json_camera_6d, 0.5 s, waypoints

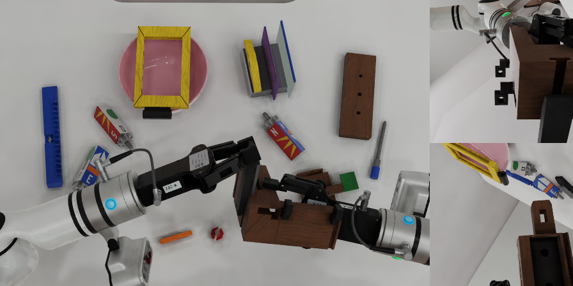R 72 81 744, -97 -21 11, -15 92 35, 52. L 38 10 687, 93 -36 -7, -7 -37 93, 22. Camera 950, 0 -27 -96
{"right": {"position": [0.072, 0.081, 0.744], "rotation": [0.177, -0.322, 0.930, -0.154, 0.924, 0.349], "gripper": 0.052}, "left": {"position": [0.038, 0.010, 0.687], "rotation": [0.357, 0.858, 0.370, -0.070, -0.370, 0.926], "gripper": 0.022}}

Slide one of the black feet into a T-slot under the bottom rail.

{"right": {"position": [0.072, 0.081, 0.744], "rotation": [0.176, -0.323, 0.930, -0.154, 0.924, 0.350], "gripper": 0.011}, "left": {"position": [0.034, 0.034, 0.696], "rotation": [0.355, 0.859, 0.370, -0.071, -0.370, 0.927], "gripper": 0.000}}
